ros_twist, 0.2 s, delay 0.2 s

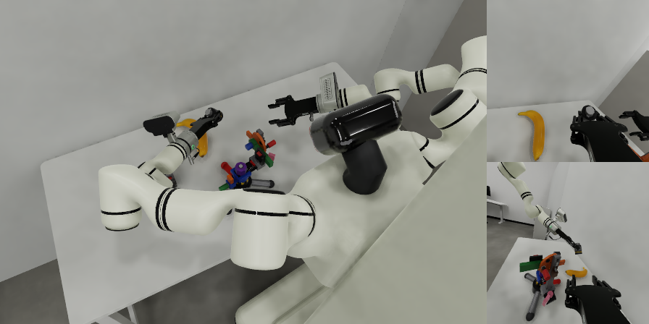R 395 -78 240, 52 75 -40, 85 -45 27, 46. L 480 89 237, 57 -76 -30, -59 -63 50, 35. Camera -176 348 1035, 48 -27 -83, -49 -87 0

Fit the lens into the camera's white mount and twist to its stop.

right_twist: {linear: {x: 0.015, y: 0.038, z: 0.047}, angular: {x: 0.12, y: -0.42, z: 0.14}}
right_gripper: {position: 0.047}
left_twist: {linear: {x: -0.048, y: -0.047, z: 0.092}, angular: {x: -0.36, y: -0.16, z: -0.14}}
left_gripper: {position: 0.000}
